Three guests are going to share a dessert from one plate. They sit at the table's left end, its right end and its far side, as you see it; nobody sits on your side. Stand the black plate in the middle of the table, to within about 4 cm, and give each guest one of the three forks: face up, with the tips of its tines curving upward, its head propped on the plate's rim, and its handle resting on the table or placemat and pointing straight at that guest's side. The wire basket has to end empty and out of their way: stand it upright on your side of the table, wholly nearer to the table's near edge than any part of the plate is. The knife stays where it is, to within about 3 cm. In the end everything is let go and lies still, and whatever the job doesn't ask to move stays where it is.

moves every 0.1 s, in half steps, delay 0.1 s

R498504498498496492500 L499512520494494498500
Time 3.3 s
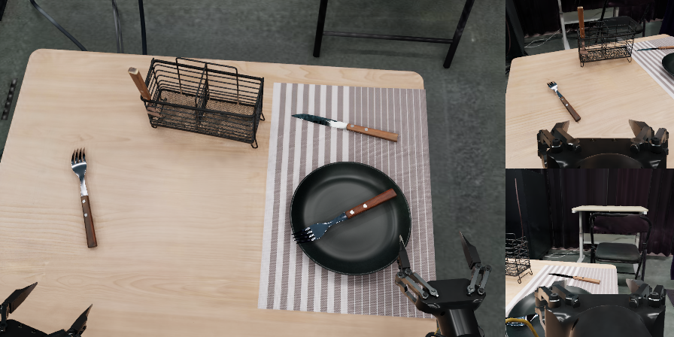C565 R568720322493527596600499507088e582696159 L433723299528560575594500465088e418674154

R498508496499490486500 L496524538488488497500
R494512494499486482500 L497528556488484495491e439538565
R498514494499488480500 L497534564488482495490e384492581
R498514494497488482500 L499540558486484497493
R496514492497486482500e546482506 L497544554490484498475
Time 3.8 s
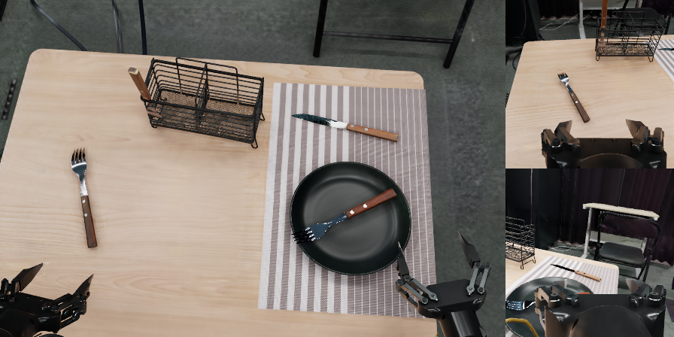C565 R567722321488529595597484517088e589693159 L431730311518568571598493481079e406679167

R498514492497486480500 L495542558496482496477e469534571
R498516492499486480500 L493544560498480496484e485544567
R498512496499492488500 L496528542498486498500
R498514494497490486495 L500528542498484500487
R494514494499486480495 L495536554498476504488e509554568
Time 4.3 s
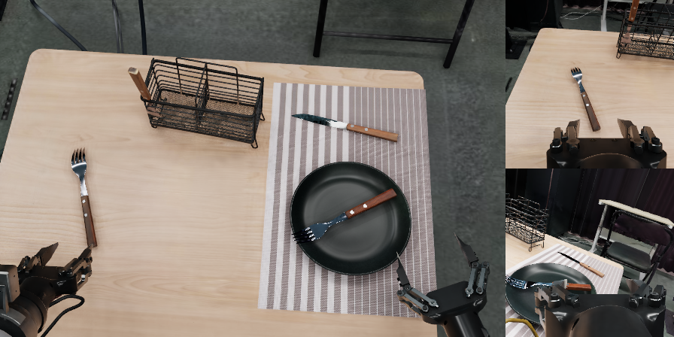C565 R566724319483533593591469528087e599689161 L429739324507569572600492498052e400687184

R496514494499486480500 L501536554496476502492e505548574
R492520490497482476494 L503534554494476506495
R494522490497480470494 L501536560492472508500
R494524490497478470490 L510530551492478504500e520544587
R492524490497476470492 L506520540496486506500e509524570
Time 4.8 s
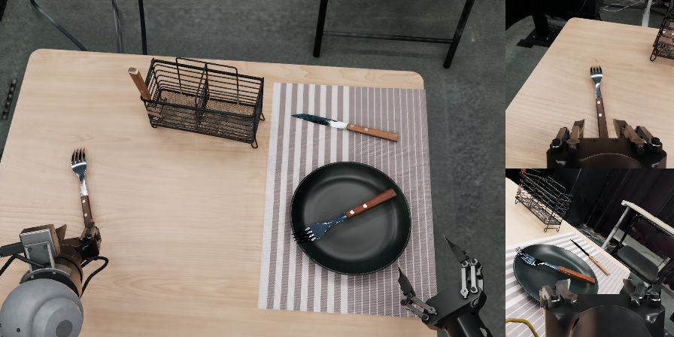C565 R565729317476539589575449542076e609684165 L428749337486574566597498523042e404700201

R492522490497476470486 L503510522498494504500
R492522490499478470490 L506506508
R492522492499478470484 Le465476516
R490522492497476470488 Le453466522
R492520494499476470485 L496498500
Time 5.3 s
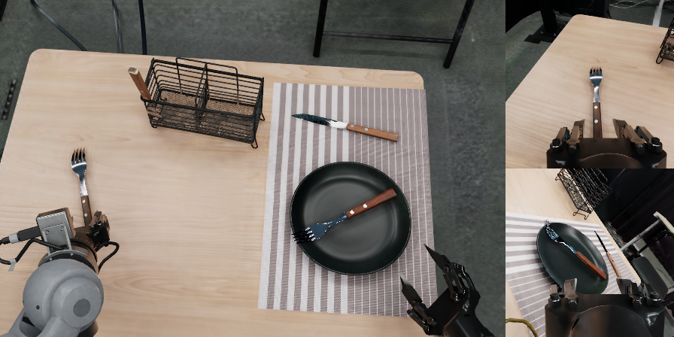C565 R563734315470548583547432556055e621676172 L428750340483574565597499526042e402700210

R492522492501476470490
R492524490501476472488 Le461468520
R490524492499476472492 Le447456528
R490524494501476470491
R492522494503476470495
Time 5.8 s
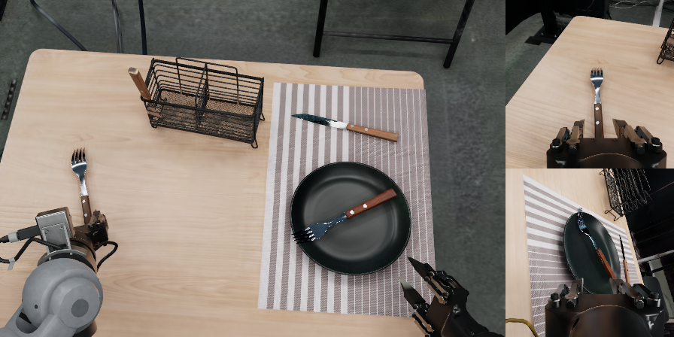C565 R561739313467555576513422562038e629671180 L428750340483574565597500525042e395694213

R492524492501478472495 Le461462526
R492520494501480476500 Le452454532
R494514496501486482500 L496498500
R496512498501488486500
R494510498501488486500
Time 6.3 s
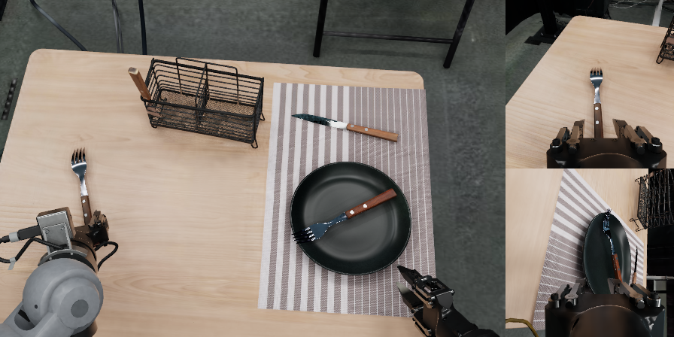C565 R559744312466561572487421561033e634668187 L428750340483574565597500525042e391690216

R496512496501486484500 Le471466525
R496508496500490490500 Le471466525
R496508498502492492500
R496512498503490488500
R498508498500494492500
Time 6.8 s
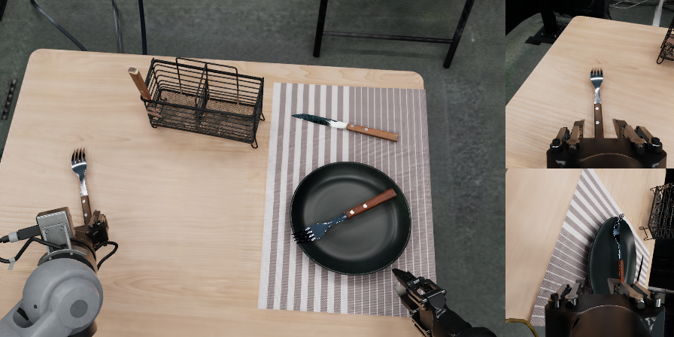C565 R558746311467563570474422558033e635667190 L428750340483574565597500525042e388687218

Le487486511
Le489486512
hold
hold
hold
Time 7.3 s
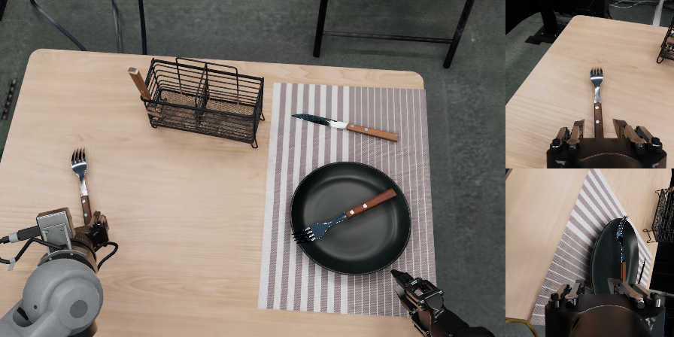C565 R558746311467564570472423557033e634669191 L428750339483574565597500525042e387686219

R493514512 L497512512
R487526525 L495524522
R484534533500500500492 L489534528500498500491
R484536537500500500492 L489536528500500500491
R487534531498500502492 L491532524498500500491e503504522
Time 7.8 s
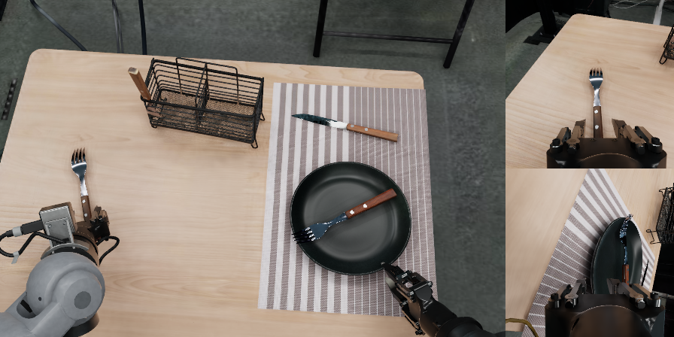C565 R555752317467564569471423557027e631677193 L427755345484574566597499525035e388687222

R489528528 L489528520498498502495e501502524
R495516516500502500475 L493514514500500502467
R498506506500502500476 L496508504500500500469
R500502500500500500487 L498502500500500500481
R500500500500500500491 L496502500500500500487
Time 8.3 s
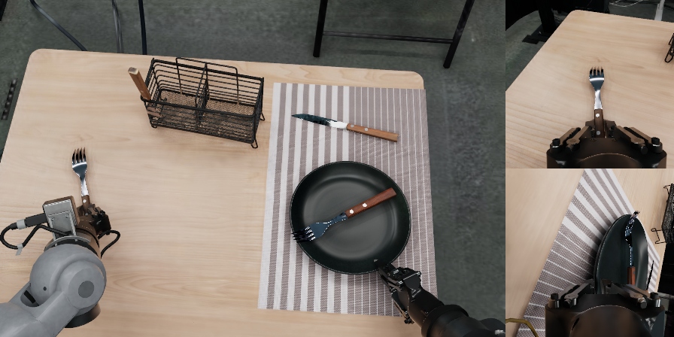C565 R554756320467564569472423558010e627683196 L427758347483574565597500525014e389688225

R500500500500500500491 L496502500500500500487
R500500500500500500491 L496502500500500500487
R500496502506500502491 L498478500
R500492502510500504491 L498454498
R500492502508500504491 L502458504
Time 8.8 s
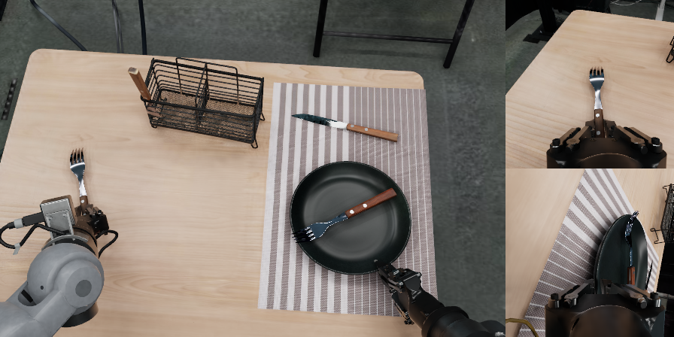C565 R553756320466562571473421556010e627682195 L426755347483574565597500525014e388686225

R500488504510500504491 L504462504
R500484506512500505491 L502462500
R502488504510500504491 L502462506e485478513
R502478506510500504491 L502480504e487480515
R502470506512500505491 L504492502
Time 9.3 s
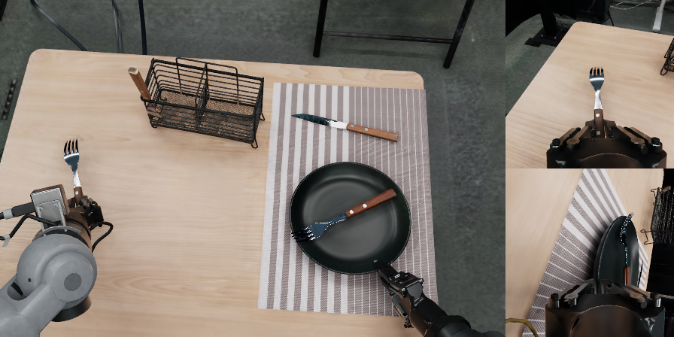C565 R554754320464556575476417550010e627681192 L426748347483574565597500525014e386683226

R500470506510500504491 L504498500
R496470506508500502491 L504496502
R496470508 L504496502
R496470508 L504498502e491486512
R498472508 Le491484512
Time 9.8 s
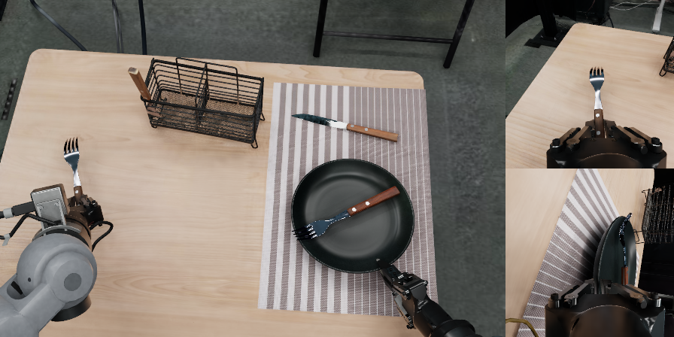C565 R554751320463553577477415547010e628680190 L426748347483574565597500525014e385682227

R498474506
R498474508
R498478508
R498484508
R500486506
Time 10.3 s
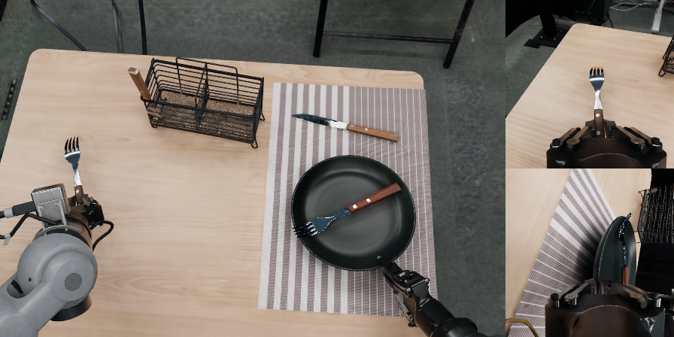C565 R554748320463552577477415547010e629679190 L426748347484574565597500525014e384681228

R500486506
R498486508
R498486508
R498488506
R498492504
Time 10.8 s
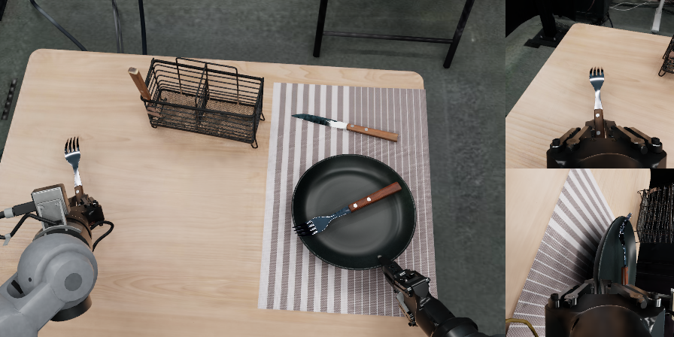C565 R554747320463552577477414546010e629679190 L426748347484574565597500525014e384680228

R500496502
hold
hold
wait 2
R480502507498490500491
R459506512498482500491
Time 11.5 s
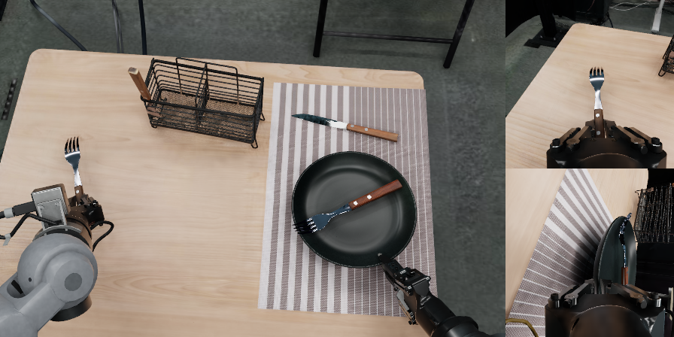C565 R552747321461551576476414545010e628680192 L426748347484574565597500525014e384680228

R443510517500476500491
R437514519500472500491
R435514521500472500491
R437514523500472498491
R463510514498482498491
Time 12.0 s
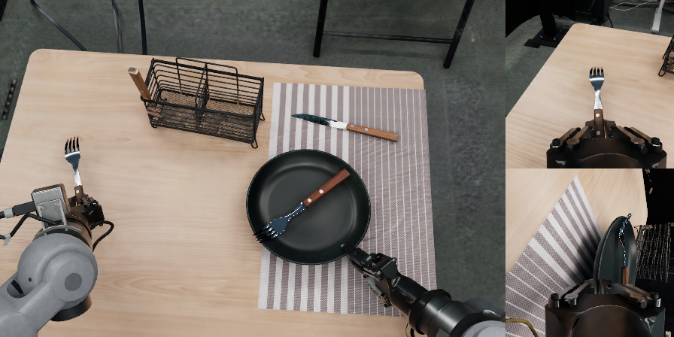C565 R535749325443551564465414537010e625687203 L426748347484574565597500525014e384680228

R463508514498482500491
R445512515498474500491
R431510519500470500491
R439512523500470498491
R441510521498470500491
